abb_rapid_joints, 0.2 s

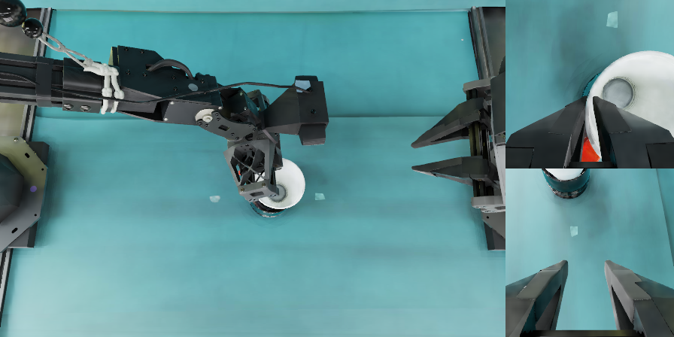R joints -6 -48 59 2 33 -2, 17 -209 193, 5 72 -69, 100 -8 -1, 26. L joints 8 16 11 -14 37 10, 34 -26 98, -9 -44 -90, -99 -7 14, 2. Camera -135 1 680, 27 2 -96, 1 -100 -2
T_ROB_R: MoveAbsJ [-5.6,-47.9,59.5,1.8,32.7,-1.6], vmax, fine, tool0;
T_ROB_R: g_MoveTo 25.7;
T_ROB_L: MoveAbsJ [7.9,15.9,11.0,-13.9,37.2,9.9], vmax, fine, tool0;
T_ROB_L: g_MoveTo 2.1;

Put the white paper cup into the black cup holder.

T_ROB_R: g_MoveTo 27.4;
T_ROB_L: MoveAbsJ [7.8,16.9,12.3,-14.8,35.8,11.2], vmax, fine, tool0;
T_ROB_L: g_MoveTo 0.7;
